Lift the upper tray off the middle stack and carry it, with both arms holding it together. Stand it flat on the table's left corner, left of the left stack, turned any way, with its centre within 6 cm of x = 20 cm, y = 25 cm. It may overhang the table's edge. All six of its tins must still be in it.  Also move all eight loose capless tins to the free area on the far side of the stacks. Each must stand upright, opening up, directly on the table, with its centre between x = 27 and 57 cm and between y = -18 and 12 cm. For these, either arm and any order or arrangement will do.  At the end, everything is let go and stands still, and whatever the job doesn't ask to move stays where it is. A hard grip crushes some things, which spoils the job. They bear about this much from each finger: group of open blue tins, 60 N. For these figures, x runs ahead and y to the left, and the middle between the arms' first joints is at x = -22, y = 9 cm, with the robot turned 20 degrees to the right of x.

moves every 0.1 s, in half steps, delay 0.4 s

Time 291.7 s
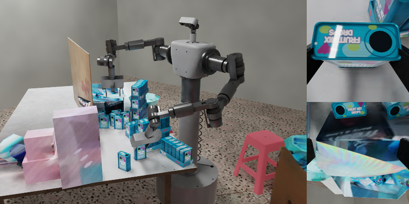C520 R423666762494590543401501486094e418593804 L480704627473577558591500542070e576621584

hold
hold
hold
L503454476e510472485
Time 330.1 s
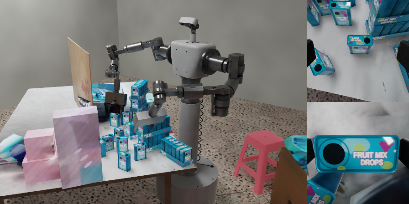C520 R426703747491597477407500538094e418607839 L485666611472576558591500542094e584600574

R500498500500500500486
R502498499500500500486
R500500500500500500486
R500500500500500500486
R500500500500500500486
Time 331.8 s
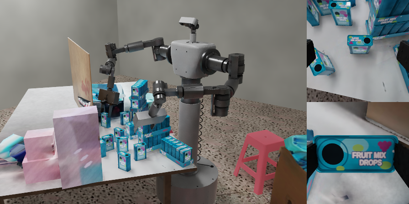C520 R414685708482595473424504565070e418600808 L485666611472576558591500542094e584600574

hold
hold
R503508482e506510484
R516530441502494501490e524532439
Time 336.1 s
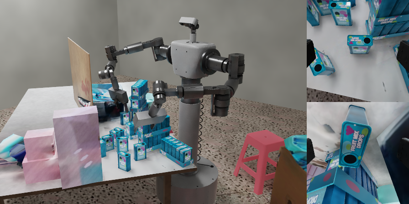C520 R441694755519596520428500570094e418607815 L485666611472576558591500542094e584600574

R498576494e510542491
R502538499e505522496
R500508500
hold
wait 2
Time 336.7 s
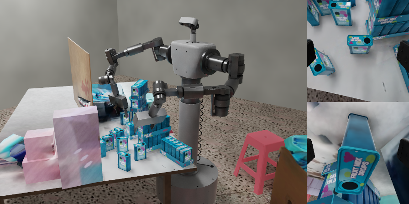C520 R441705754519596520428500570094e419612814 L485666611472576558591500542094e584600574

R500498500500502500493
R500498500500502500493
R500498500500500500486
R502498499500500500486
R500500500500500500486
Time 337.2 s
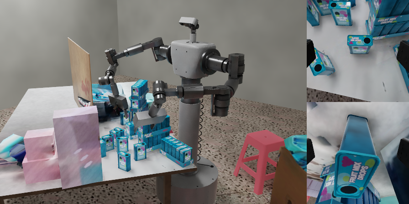C520 R440706754519596520428500570093e419612814 L485666611472576558591500542094e584600574

R500500500500500500486
R500498500500502500486
R500500500500500500486
R500500500500500500486
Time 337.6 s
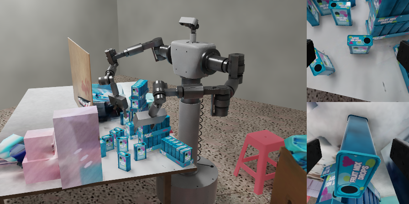C520 R441706754519596520428500570075e419612814 L485666611472576558591500542094e584600574

R500500500500500500486
R500500500500500500486
R500500500500500500486
R500500500500500500486
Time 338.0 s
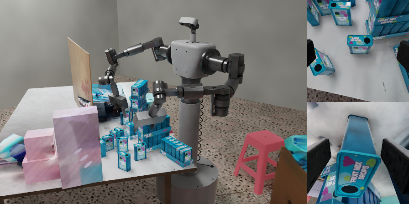C520 R441706754519596520429500570053e419612814 L485666611472576558591500542094e584600574

R500500500500500500486
R500500500500500500486
R500500500500500500493
R494500495500500500493
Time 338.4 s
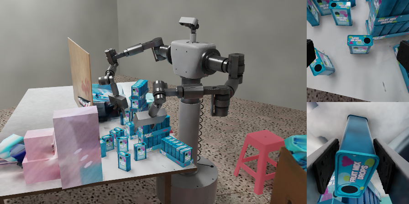C520 R441705754519596520429500570035e419612814 L485666611472576558591500542094e584600574

R489498493500500500493
R491498492
R494500493
R494500493
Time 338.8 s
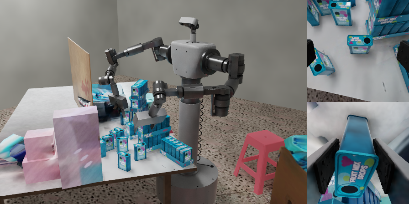C520 R440705754519596520429500570035e419612813 L485666611472576558591500542094e584600574

R492498494
R493498496
R494498495
R496498495
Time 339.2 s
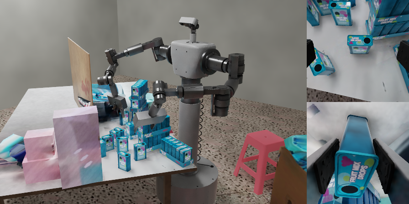C520 R439705752519596519429500570035e419612812 L485666611472576558591500542094e584600574

R497498497
R497498497
R495500497
R495500497
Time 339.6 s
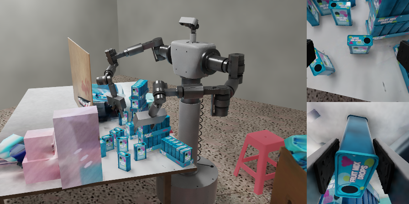C520 R437705751519596519429500570035e419612811 L485666611472576558591500542094e584600574

R497498497
R497498497
R497498497
R498498499
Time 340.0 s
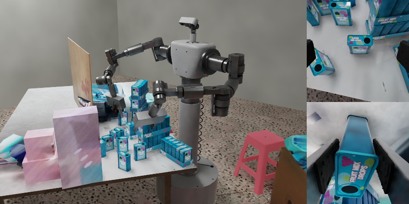C520 R437705750519596519429500570035e420612811 L485666611472576558591500542094e584600574

R496498499
R495498497
R497498497
R497498497
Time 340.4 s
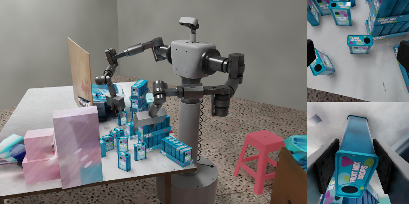C520 R436704750519596519429500570035e420612810 L485666611472576558591500542094e584600574

hold
hold
hold
hold
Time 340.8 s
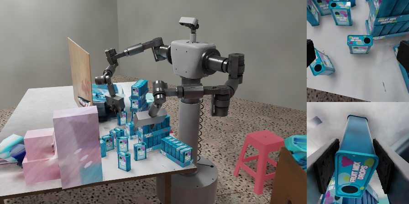C520 R435704749519596519429500570035e420611810 L485666611472576558591500542094e584600574

hold
R510484476500504500490e503492480
R536438423501512498490e511472430
R572384368503518497490e526444376
R607348346505520496490e546422347
R627340358507518496490e562414348
R619362396510512497490e566422376
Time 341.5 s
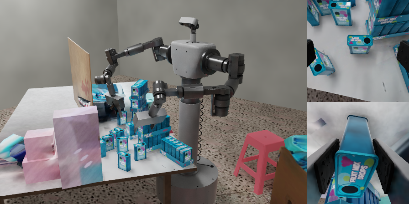C520 R437701745520596520431499572034e421609804 L485666611472576558591500542094e584600574

R582412440506506498490e548448421
R534466480e519480472
R504494499
hold
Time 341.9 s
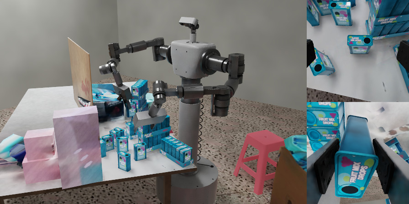C520 R459670715526594521443498582034e429595777 L485666611472576558591500542094e584600574

hold
hold
R499508482499506502490e506506492
R492526438493526504490e518520478
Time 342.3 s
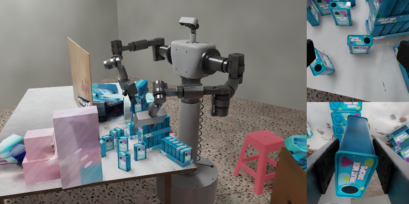C520 R467662710527594521444497583034e435590768 L485666611472576558591500542094e584600574

R486548389488548503490e529540464
R476570361486566502490e545554453
R471590360488576501490e552562449
R469608380494578502490e562564448
R474618412502574499490e565562452
R484616446506564498490e561552459
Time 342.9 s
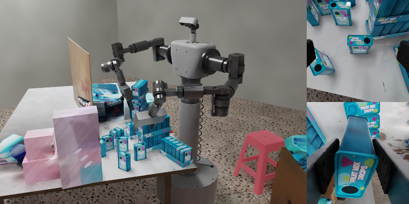C520 R463669693528596508470500595034e439595763 L485666611472576558591500542094e584600574

R496598474508548500490e548538471
R503562491506526500490e530522483
R505522496502510499490e509508495
hold
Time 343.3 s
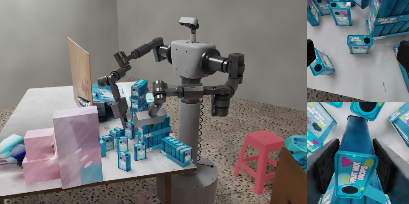C520 R455693670525596490527503596034e451608754 L485666611472576558591500542094e584600574

hold
hold
hold
R500500500500500500521
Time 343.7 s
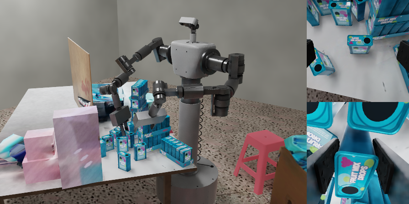C520 R455704668524597489544499590034e457613750 L485666611472576558591500542094e584600574

R500498500500500500521
R500498500500500500507
hold
hold
hold
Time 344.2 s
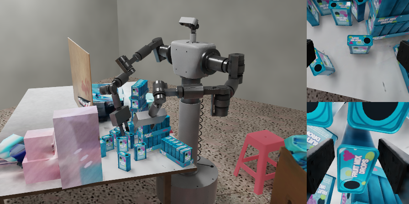C520 R456704668524597489544499590051e457612750 L485666611472576558591500542094e584600574

R491438498e481476508
R476326505e450426521
R475306514e445414527
R484404511e472456517
R495484504
hold
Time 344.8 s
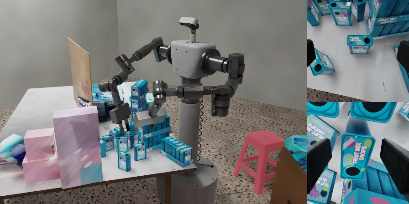C520 R455693668524597490544499590054e455609751 L485666611472576558591500542094e584600574

hold
hold
hold
hold
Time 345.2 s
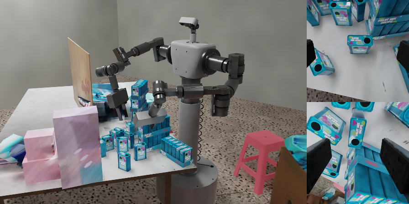C520 R452674669524596489544500590054e449600754 L485666611472576558591500542094e584600574

hold
hold
hold
hold
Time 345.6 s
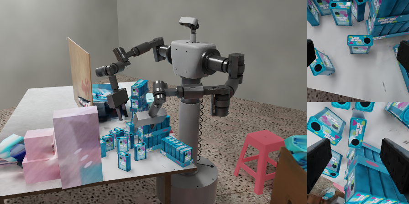C520 R452674669524596489544500590054e449600754 L485666611472576558591500542094e584600574

hold
hold
hold
hold
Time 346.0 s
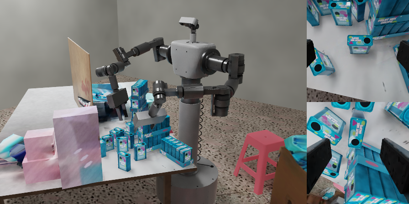C520 R452674669524596489544500590054e449600754 L485666611472576558591500542094e584600574

done
